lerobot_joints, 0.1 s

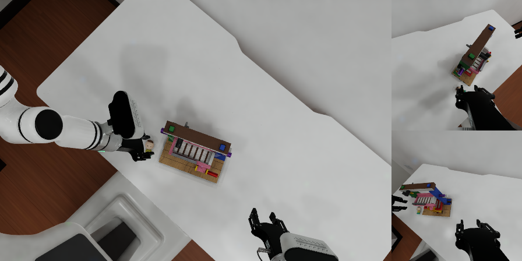R joints 50 52 -3 98 22 0 -96, 341 -232 165, 33 37 -87, 48 -86 -18, 46. L joints -71 -73 12 -115 -16 32 71, 264 117 132, 23 -29 -93, -50 -85 14, 43. Camera 319 -14 843, 9 9 -99, 68 -73 0
{"right_j1.pos": 50.3, "right_j2.pos": 52.3, "right_j3.pos": -2.6, "right_j4.pos": 98.4, "right_j5.pos": 21.9, "right_j6.pos": 0.0, "right_j7.pos": -95.8, "right_grip.pos": 75, "left_j1.pos": -70.8, "left_j2.pos": -73.3, "left_j3.pos": 12.2, "left_j4.pos": -115.0, "left_j5.pos": -15.8, "left_j6.pos": 31.7, "left_j7.pos": 71.0, "left_grip.pos": 69}

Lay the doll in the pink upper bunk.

{"right_j1.pos": 50.5, "right_j2.pos": 52.4, "right_j3.pos": -2.7, "right_j4.pos": 98.2, "right_j5.pos": 21.9, "right_j6.pos": 0.3, "right_j7.pos": -95.8, "right_grip.pos": 75, "left_j1.pos": -75.2, "left_j2.pos": -79.7, "left_j3.pos": 16.4, "left_j4.pos": -113.0, "left_j5.pos": -17.3, "left_j6.pos": 35.0, "left_j7.pos": 74.5, "left_grip.pos": 84}
